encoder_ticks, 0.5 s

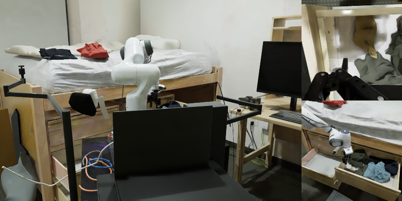R joints -8 56 -19 -84 23 140 29, 660 -288 -422, 4 -2 -100, 92 39 3, 81. Camera -1263 260 133, 94 -25 -24, -26 -97 0
1957,2688,1833,1091,2314,3638,2382,81

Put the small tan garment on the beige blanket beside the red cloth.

1955,2763,1822,1196,2317,3604,2449,88
